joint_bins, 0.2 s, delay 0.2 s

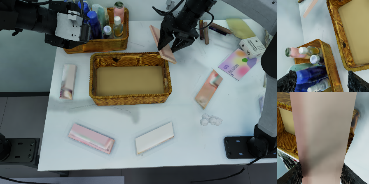R joints 32 119 109 -80 -30 24, 290 -112 144, -27 42 -86, 8 -89 -46, 48. L joints -36 80 73 -39 18 70, 280 130 236, 34 -63 -70, -80 19 -57, 63. Camera -120 5 716, 41 -4 -91, -2 -100 3

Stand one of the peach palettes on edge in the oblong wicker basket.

128 131 127 126 117 113 113 121 153 150 120 135 154 169
